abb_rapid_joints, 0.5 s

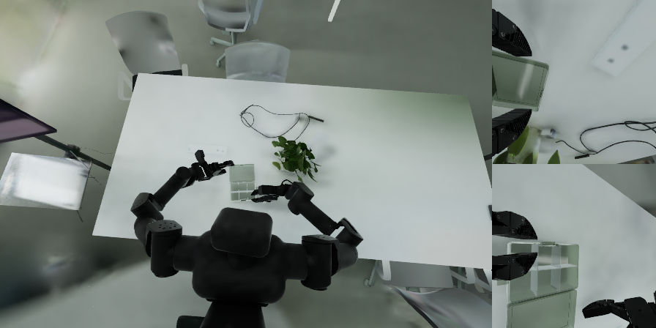R joints -12 -44 50 -105 4 17 51, 274 -44 97, -8 65 -75, 99 14 1, 20. L joints -25 41 -50 -74 120 30 15, 449 119 76, 37 -61 -71, 36 -61 71, 80. Camera 67 -8 1360, 31 2 -95, 7 -100 0
T_ROB_R: MoveAbsJ [-12.2,-43.6,50.4,-104.7,3.8,16.8,50.9], vmax, fine, tool0;
T_ROB_R: g_MoveTo 20.2;
T_ROB_L: MoveAbsJ [-25.4,40.6,-50.1,-74.1,120.3,30.2,15.3], vmax, fine, tool0;
T_ROB_L: g_MoveTo 79.7;

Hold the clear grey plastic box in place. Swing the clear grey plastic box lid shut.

T_ROB_R: MoveAbsJ [-9.7,-45.8,48.0,-100.3,0.1,8.2,50.5], vmax, fine, tool0;
T_ROB_R: g_MoveTo 19.8;
T_ROB_L: g_MoveTo 80.3;
